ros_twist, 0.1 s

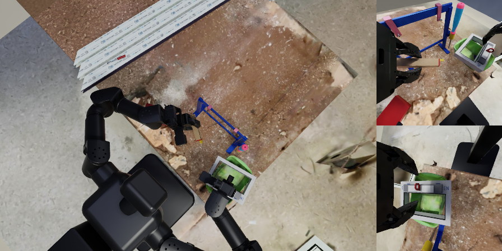R 329 -265 143, 6 -16 -98, 96 28 1, 84. L 437 81 185, 29 -34 -89, -76 49 -43, 33. Camera 247 -63 1492, 13 13 -98, 72 -69 0

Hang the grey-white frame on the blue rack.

right_twist: {linear: {x: -0.001, y: -0.021, z: -0.104}, angular: {x: 0.00, y: -0.01, z: -0.02}}
right_gripper: {position: 0.072}
left_twist: {linear: {x: 0.000, y: 0.000, z: 0.000}, angular: {x: 0.00, y: 0.00, z: 0.00}}
left_gripper: {position: 0.000}
